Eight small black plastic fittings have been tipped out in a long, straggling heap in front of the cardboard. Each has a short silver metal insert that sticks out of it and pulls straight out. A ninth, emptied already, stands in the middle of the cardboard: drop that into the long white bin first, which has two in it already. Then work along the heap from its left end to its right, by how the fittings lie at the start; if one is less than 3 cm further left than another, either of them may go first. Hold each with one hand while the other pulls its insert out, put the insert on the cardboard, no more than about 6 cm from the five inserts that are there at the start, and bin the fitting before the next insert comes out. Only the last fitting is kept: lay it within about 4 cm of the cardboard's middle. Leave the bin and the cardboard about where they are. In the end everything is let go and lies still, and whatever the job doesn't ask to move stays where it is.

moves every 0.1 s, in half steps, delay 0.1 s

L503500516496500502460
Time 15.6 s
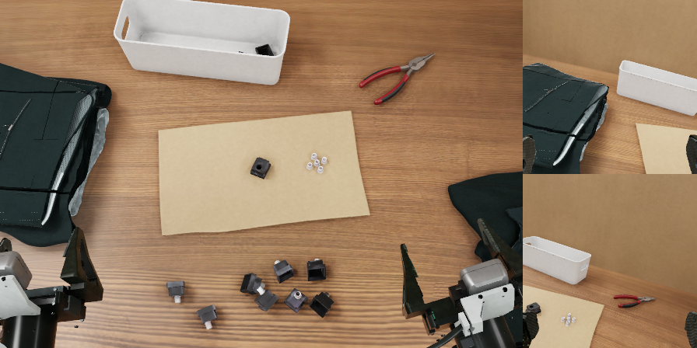C565 R548669309476495597596484523092 L431677315498507600598480504092

L508502534490500502460
L520510551474500507473
L527504557466498512491
L535476558467496518500
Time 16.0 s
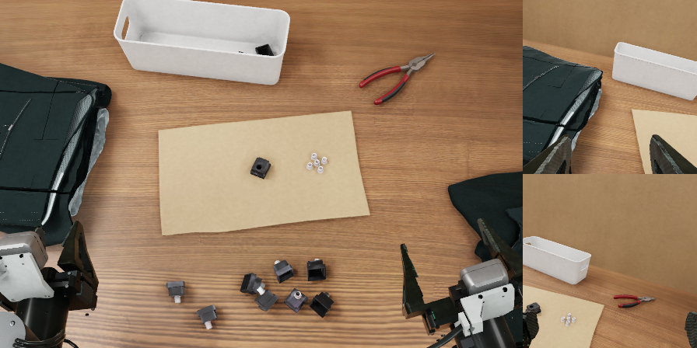C565 R548669309476495597596484523092 L437684321503525597598482502045

L535460560471496519500
L539462558469496519500
L541468556469496517500
L549468556471498515500
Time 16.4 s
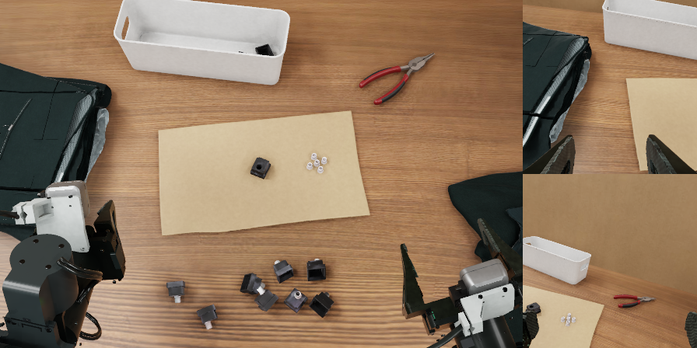C565 R548669309476495597596484523092 L445685328503548588600492501045

L553470556471498513500
L557468555470498509500
L561470555470500507500
L565474555470502505500
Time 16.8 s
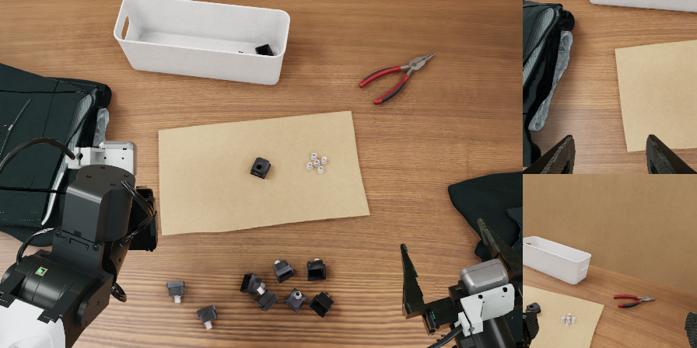C565 R548669309476495597596484523092 L454687333500570571600503498045

L569478555470504505500
L573482553468506503500
L578486550466508502500
L582490550466510498500
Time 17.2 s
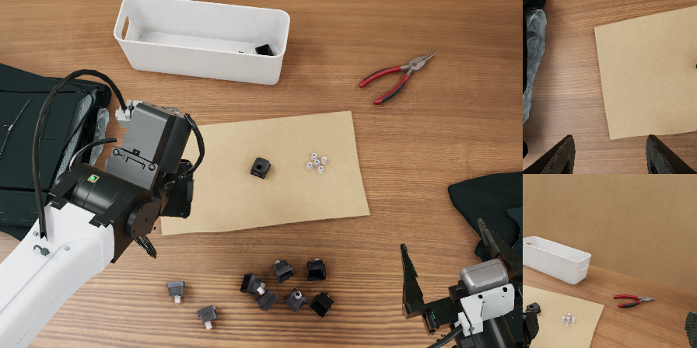C565 R548669309476495597596484523092 L464689339495586551599510492045

L586496548466512496500
L588502546464512494500
L590506544464514492500
L590514542463514490500
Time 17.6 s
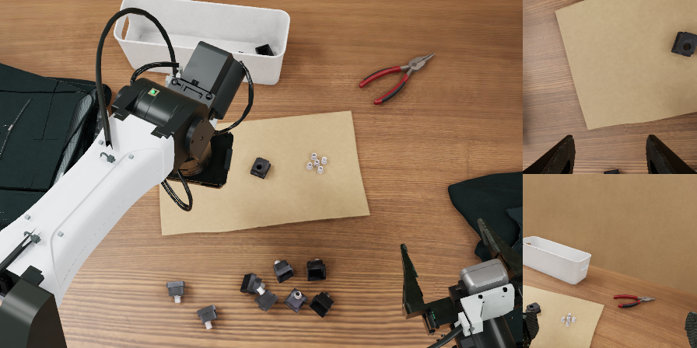C565 R548669309476495597596484523092 L475691344494596526598510484045

L588518538461516490500
L586528534467516489500
L582534534477514487500
L561524523487510489500
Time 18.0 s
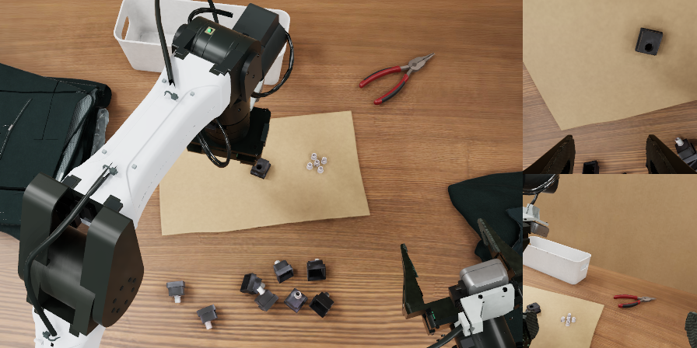C565 R548669309476495597596484523092 L487696349495600504597506476045

L545524516494506490500
L533522515500504492500
L529524513500504494500
L527524513
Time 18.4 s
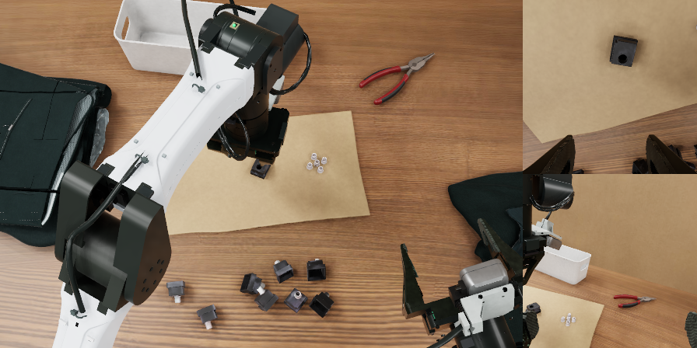C565 R548669309476495597596484523092 L492702350497600498596502473045

L523518513
L521514513504502494500
L517512513504500494500
L514516507
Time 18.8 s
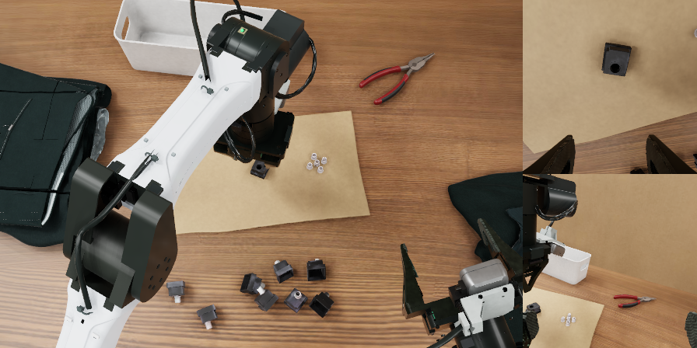C565 R548669309476495597596484523092 L494705352498600499596501473045

L510522502
L508528500
L506524498
L506518498
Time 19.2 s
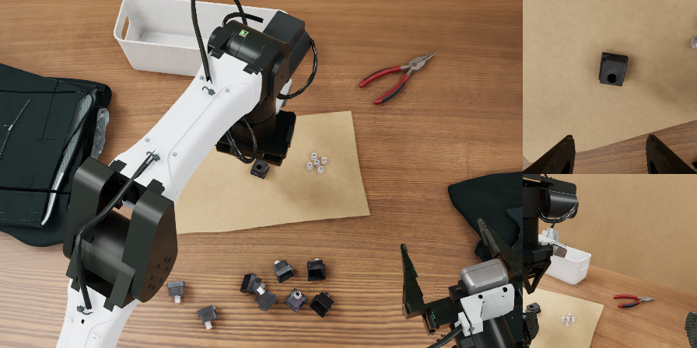C565 R548669309476495597596484523092 L494706352499600500596501473045

L506514498
L508512498
L508512498
L506512498
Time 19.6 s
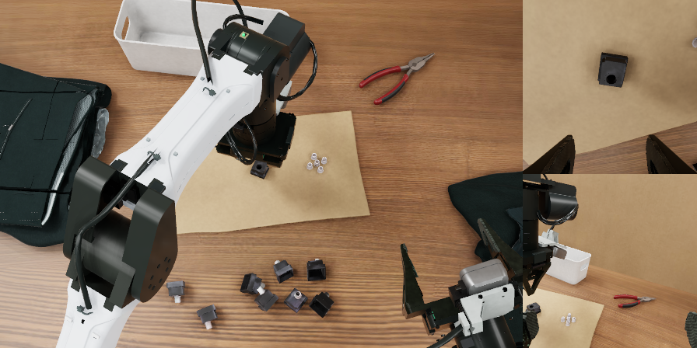C565 R548669309476495597596484523092 L495707352499600499596501473045

L504510498
L500506500
L500502500
hold
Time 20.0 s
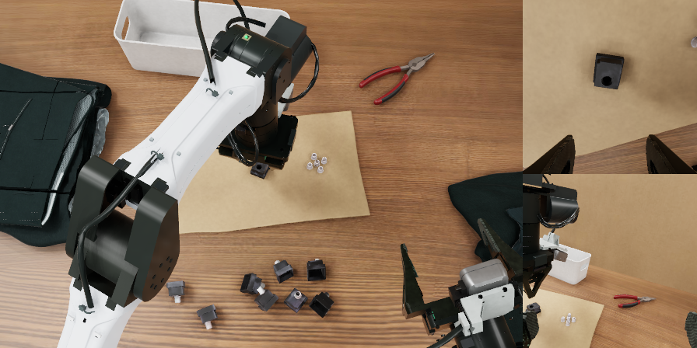C565 R548669309476495597596484523092 L495709352500600498596500472045

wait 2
L503502514502504500500
L505506528502506500500
L508518538502514500500
L508522540504522500500
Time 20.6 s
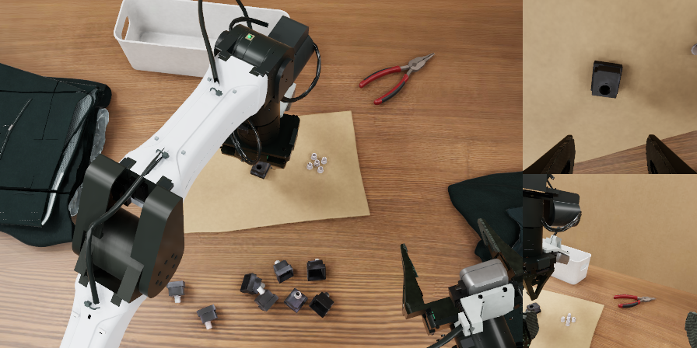C565 R548669309476495597596484523092 L497712354499600497596500471045

L503526528504526498500
L499526520504526498500
L497514514504520500500
L490520504500514502500
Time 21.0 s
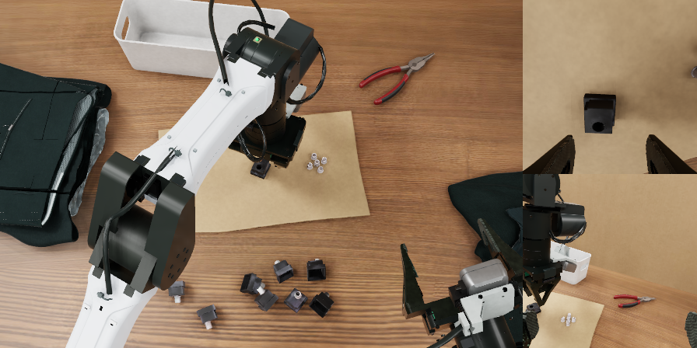C565 R548669309476495597596484523092 L498716357500600499592500461045

L488526503500508502500
L488526503
L488520503
L490514506
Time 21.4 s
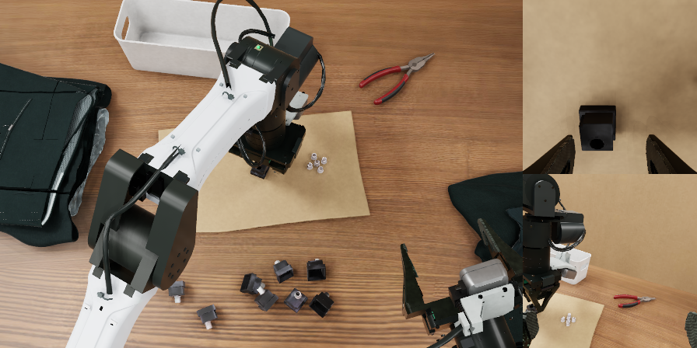C565 R548669309476495597596484523092 L498720357500600498591500458045

L490516504
L488514503
L488516503
L488518503
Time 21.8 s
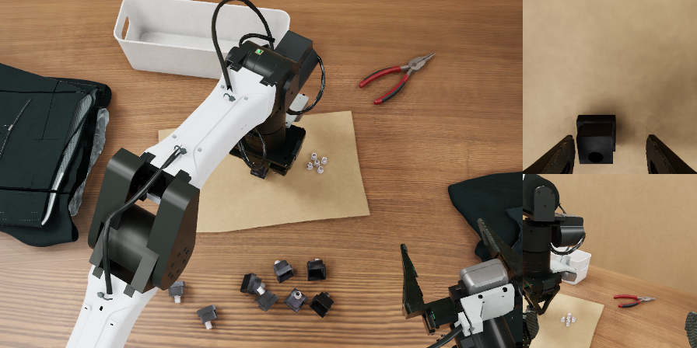C565 R548669309476495597596484523092 L498722357500600499590499457045

L490512504
L490510504
L490506504
L490506504
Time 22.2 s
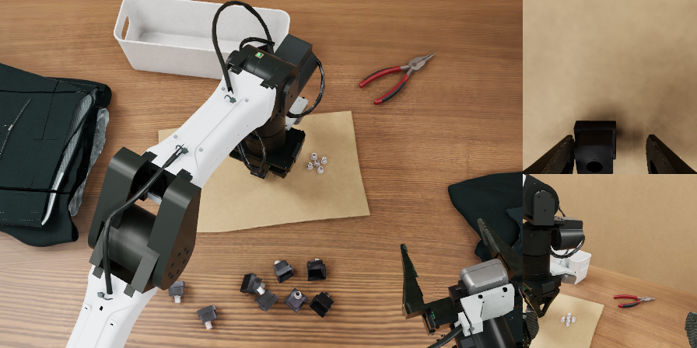C565 R548669309476495597596484523092 L498724357500600499590499457045

L490504504
L490504504
L490502504
L490502502
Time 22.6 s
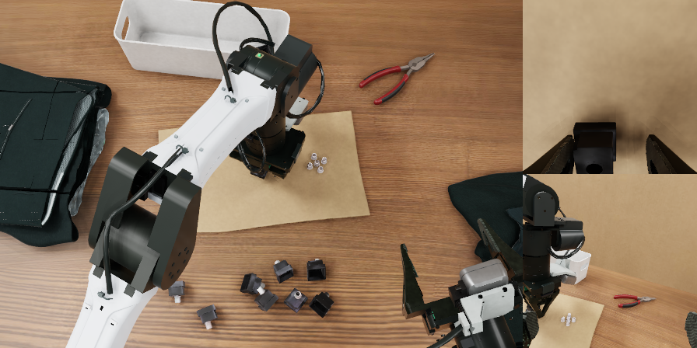C565 R548669309476495597596484523092 L498724357500600499590499457045

L492502502
L496500502
hold
hold
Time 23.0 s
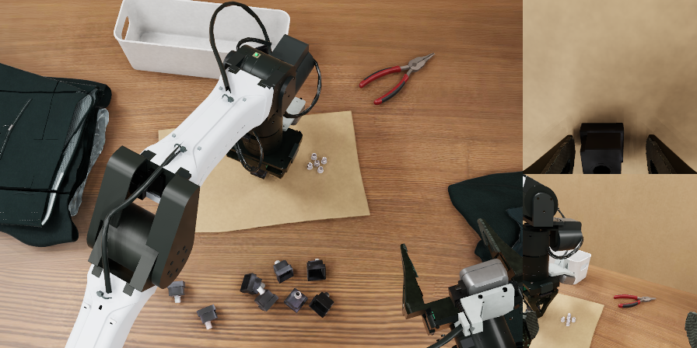C565 R548669309476495597596484523092 L497725357500600498590500457045

hold
L500498500500500500460
L500498500500500500460
L500498502500500500478
L500498500500500500478
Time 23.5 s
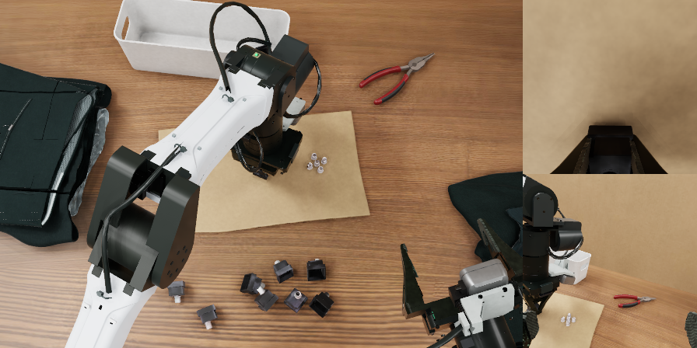C565 R548669309476495597596484523092 L497725357500600498590500457023

L500498502500500500478
L500480502
L502464504
L502438510
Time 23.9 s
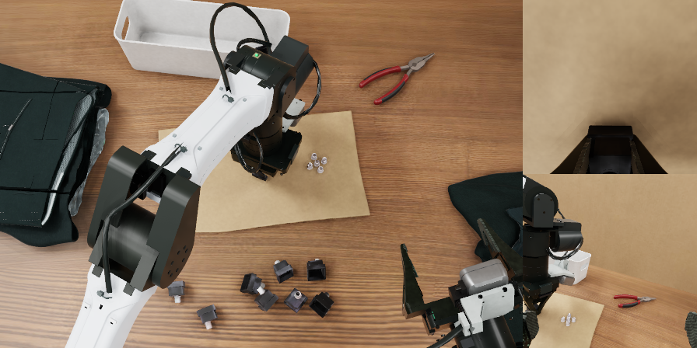C565 R548670309476495597596484523092 L497724356498600496590500457023

L505418516508500496490
L497414528512498495490
L488414537516498495490
L478416553522494495490
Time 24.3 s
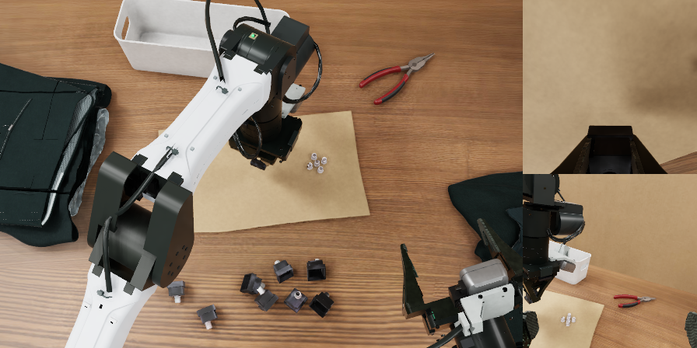C565 R548670309476495597596484523092 L496713358499600498590500457023

L469426558526492495490
L463436562532490495490
L459434562536490494490
L455420558542488494490
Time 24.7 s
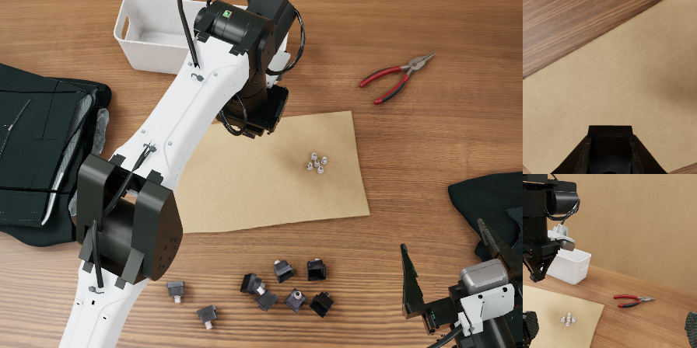C565 R548670309476495597596484523092 L492707367502600510592502462023

L455400560550486490490
L453398558551484488490
L449406556551484488490
L444422555547482488490
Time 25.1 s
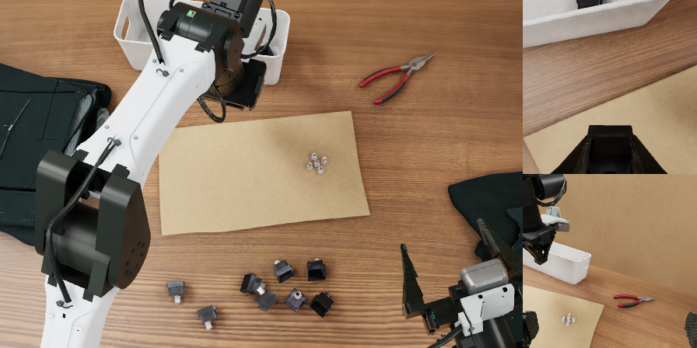C565 R548670309476495597596484523092 L485699381508592539595504470023

L444434553545482488490
L444440553541484488490
L444440555537486488490
L447440557534490488490
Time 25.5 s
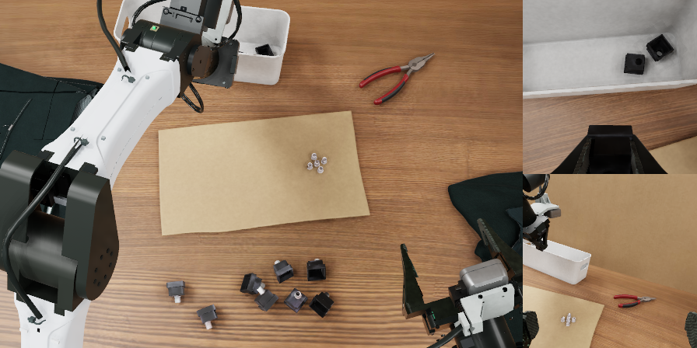C565 R548670309476495597596484523092 L477696393510580559598503480023

L449440558532492489490
L453452558526496491490
L457470556518498491490
L463490560510502494490
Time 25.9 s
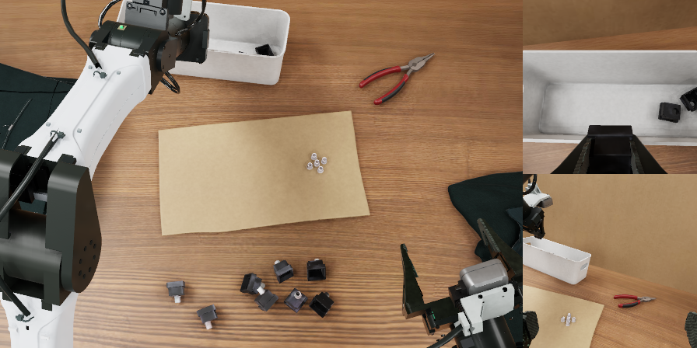C565 R548670309476495597596484523092 L466691403508571570599502487023

L471502565508504496490
L484502547506506496490
L494504534504506496490
L499500530504506496490
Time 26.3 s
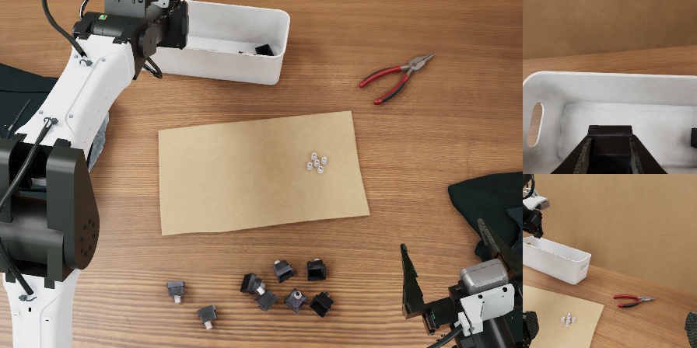C565 R548670309476495597596484523092 L460696411508570571599501488023

L499500530506506496490
L497502524504506496490
L499496518504506496490
L505490516506504496490
